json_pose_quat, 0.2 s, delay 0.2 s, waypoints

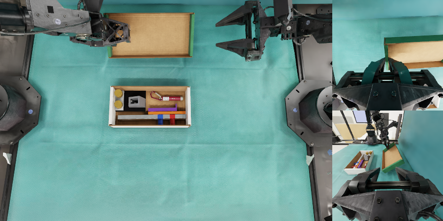R 196 -149 125, 2 97 -24, 100 -2 2, 54. L 209 168 72, 38 -4 -93, 1 -100 4, 8. Camera -130 9 684, 20 -2 -98, 1 -100 2
{"right": {"position": [0.196, -0.149, 0.125], "rotation": [0.427, -0.556, -0.557, -0.446], "gripper": 0.054}, "left": {"position": [0.209, 0.168, 0.072], "rotation": [0.020, 0.981, 0.007, 0.191], "gripper": 0.008}}

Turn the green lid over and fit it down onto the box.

{"right": {"position": [0.190, -0.151, 0.120], "rotation": [0.429, -0.564, -0.555, -0.436], "gripper": 0.055}, "left": {"position": [0.197, 0.166, 0.086], "rotation": [0.021, 0.912, -0.014, 0.409], "gripper": 0.000}}
